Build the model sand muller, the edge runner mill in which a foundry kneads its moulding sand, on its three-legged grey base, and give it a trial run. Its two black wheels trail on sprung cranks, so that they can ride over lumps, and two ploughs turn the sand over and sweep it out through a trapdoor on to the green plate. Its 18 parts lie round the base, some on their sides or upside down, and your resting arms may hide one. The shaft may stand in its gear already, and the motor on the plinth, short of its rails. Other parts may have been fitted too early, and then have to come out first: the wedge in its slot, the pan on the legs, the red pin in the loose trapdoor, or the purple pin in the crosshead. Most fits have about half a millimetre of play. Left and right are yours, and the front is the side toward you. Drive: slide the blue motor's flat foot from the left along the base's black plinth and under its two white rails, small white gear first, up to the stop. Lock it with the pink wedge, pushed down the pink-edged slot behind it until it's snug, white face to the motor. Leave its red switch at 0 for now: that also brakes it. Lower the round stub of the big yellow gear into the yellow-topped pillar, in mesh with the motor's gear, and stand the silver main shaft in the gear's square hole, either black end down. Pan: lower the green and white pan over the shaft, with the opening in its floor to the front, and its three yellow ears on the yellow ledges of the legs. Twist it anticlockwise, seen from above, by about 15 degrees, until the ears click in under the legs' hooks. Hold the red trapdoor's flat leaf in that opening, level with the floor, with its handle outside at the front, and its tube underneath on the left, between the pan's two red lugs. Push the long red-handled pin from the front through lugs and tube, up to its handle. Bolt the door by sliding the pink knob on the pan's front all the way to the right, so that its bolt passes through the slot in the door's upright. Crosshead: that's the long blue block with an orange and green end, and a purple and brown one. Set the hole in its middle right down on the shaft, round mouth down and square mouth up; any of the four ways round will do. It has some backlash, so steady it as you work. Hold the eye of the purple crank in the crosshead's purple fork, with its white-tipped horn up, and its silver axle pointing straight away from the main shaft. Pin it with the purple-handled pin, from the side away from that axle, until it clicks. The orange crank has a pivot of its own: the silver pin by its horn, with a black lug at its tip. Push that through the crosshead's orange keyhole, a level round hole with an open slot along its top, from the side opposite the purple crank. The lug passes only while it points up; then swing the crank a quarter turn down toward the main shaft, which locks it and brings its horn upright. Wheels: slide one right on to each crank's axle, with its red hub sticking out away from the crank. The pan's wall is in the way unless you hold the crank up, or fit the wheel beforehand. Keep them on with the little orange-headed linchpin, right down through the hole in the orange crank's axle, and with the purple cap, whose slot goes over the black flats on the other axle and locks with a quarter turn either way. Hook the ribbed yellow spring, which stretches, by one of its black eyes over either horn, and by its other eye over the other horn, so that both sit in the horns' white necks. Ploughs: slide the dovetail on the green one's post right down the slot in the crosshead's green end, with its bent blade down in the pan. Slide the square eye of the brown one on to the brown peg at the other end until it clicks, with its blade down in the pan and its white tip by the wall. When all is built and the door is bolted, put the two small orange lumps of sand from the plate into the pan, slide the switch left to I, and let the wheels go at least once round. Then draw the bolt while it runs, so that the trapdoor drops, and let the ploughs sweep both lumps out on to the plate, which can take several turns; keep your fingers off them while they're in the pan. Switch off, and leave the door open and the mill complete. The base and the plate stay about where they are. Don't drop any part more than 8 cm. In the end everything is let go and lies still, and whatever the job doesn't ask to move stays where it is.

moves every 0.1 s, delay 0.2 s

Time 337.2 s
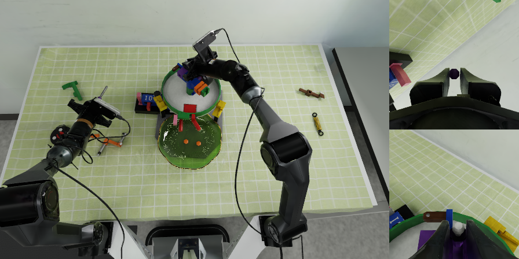C566 R498661385439555557569500573015 L421681358500545589423443529014

L531485505503507502490
L535485504502507502490
L542484503502509503490
L531486503502507502490
